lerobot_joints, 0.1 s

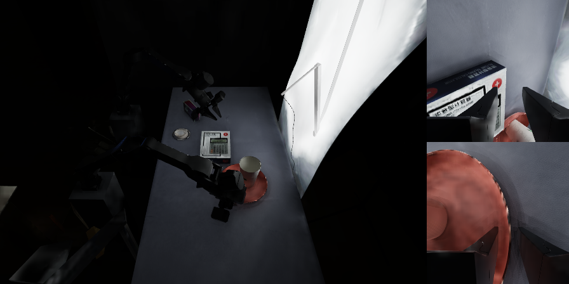R joints -13 145 123 -40 -16 15, 589 -340 25, 50 17 -85, -32 -88 -36, 18. L joints -19 118 90 -20 1 -104, 519 70 108, 63 -23 -74, 76 1 64, 23. Camera 520 -871 849, -2 72 -69, 100 2 -1
{"right_j1.pos": -13.5, "right_j2.pos": 144.9, "right_j3.pos": 122.9, "right_j4.pos": -40.3, "right_j5.pos": -16.3, "right_j6.pos": 15.3, "right_grip.pos": 21, "left_j1.pos": -18.9, "left_j2.pos": 117.9, "left_j3.pos": 89.8, "left_j4.pos": -19.9, "left_j5.pos": 0.6, "left_j6.pos": -104.4, "left_grip.pos": 27}

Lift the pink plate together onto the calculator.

{"right_j1.pos": -13.6, "right_j2.pos": 145.0, "right_j3.pos": 123.1, "right_j4.pos": -40.3, "right_j5.pos": -16.4, "right_j6.pos": 15.2, "right_grip.pos": 10, "left_j1.pos": -18.9, "left_j2.pos": 117.9, "left_j3.pos": 89.8, "left_j4.pos": -19.9, "left_j5.pos": 0.6, "left_j6.pos": -104.4, "left_grip.pos": 27}
